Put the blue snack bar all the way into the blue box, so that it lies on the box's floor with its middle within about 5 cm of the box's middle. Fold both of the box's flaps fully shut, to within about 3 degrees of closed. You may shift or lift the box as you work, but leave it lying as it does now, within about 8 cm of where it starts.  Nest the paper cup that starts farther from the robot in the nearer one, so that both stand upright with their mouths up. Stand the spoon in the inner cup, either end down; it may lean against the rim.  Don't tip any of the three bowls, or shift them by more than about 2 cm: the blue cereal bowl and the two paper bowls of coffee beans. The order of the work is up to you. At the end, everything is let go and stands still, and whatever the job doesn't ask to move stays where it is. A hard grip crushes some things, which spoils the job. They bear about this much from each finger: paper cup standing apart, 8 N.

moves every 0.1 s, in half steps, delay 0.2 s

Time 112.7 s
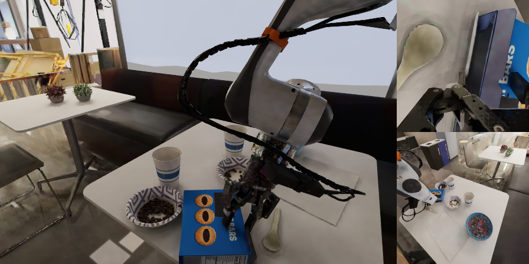C525 R519605342458587473414453481058e592451336

R520502503
R518502503
R518502503
R518502503
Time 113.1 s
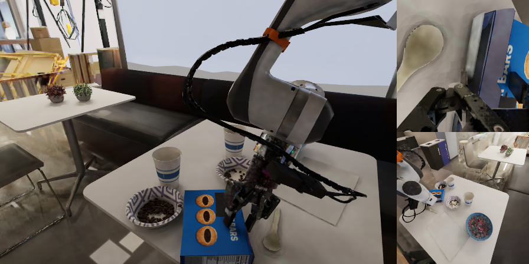C525 R519605342456585472415450482055e592451337

R518502503
R518502503
R518502503
R518502503
R518502503
R518502503
R518502503
R518502503498500500495
R518500503498500500495
R518500503
R518500503
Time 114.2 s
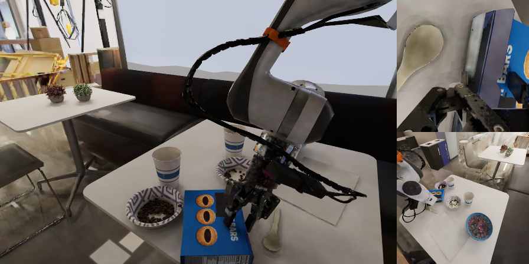C525 R519605342456585472415450482053e592451337

R518500503
R518500503
R518500503
R518500503
R518500503
R518500503
R518500503
R518500503
R518500503
R518500503
R518500503
R518500503
R518500503
R520490501496492496515
R520478499494484494515
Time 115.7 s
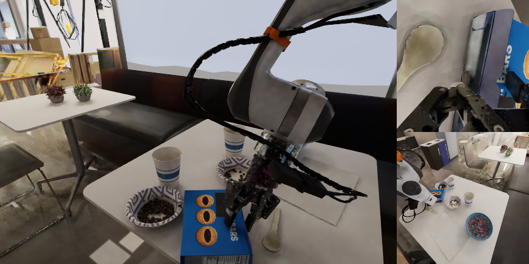C525 R520605342456585472415450481051e592451337

R525454515495478484513
R513442523497484484500
R512414544501486478500
R511418534501492482500
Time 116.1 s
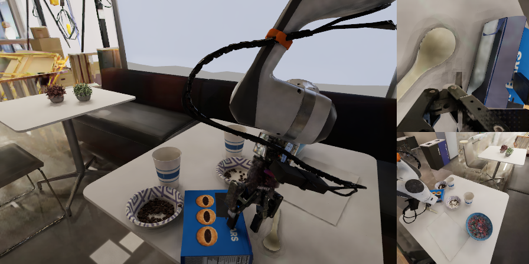C525 R523605343465588467414456473066e593450336

R507408534503488474500
R503404532505484468500
R483422517510480462500
R460442502516480459500
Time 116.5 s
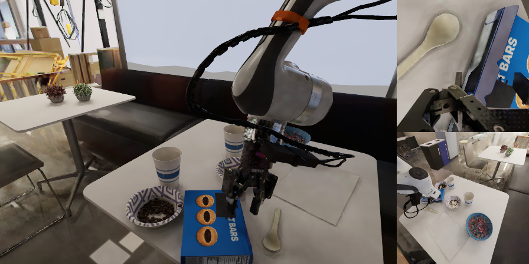C525 R524599347477591467413466465066e596446333

R437470483515488467500
R423492473511496476500
R425508479507500484500
R450526500503502488500
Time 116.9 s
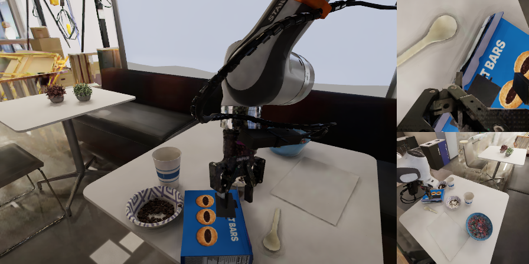C525 R518592345497596471413483454066e594446328

R475536519504504490500
R508522538502504494500
R528502549500504498500
R544484554498504504500
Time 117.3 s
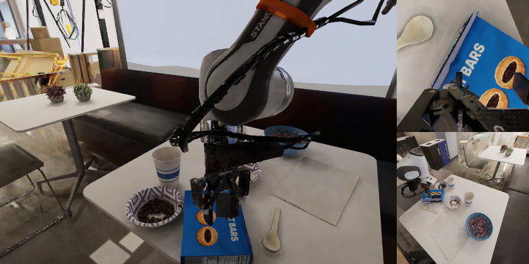C525 R512599340502596472413488453066e588451327

R552474556498502510500
R548470546498504510500
R548464536497504512500
R545466528497502512500
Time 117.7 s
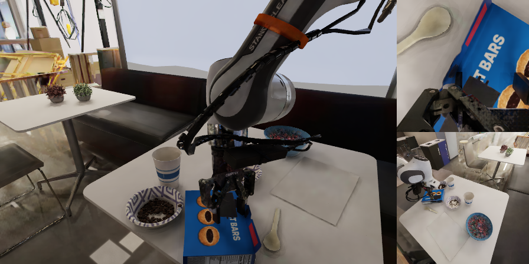C525 R517601346501596472412487454066e588451330

R533466521496502510500
R523472517498502508500
R515480511
R508488510
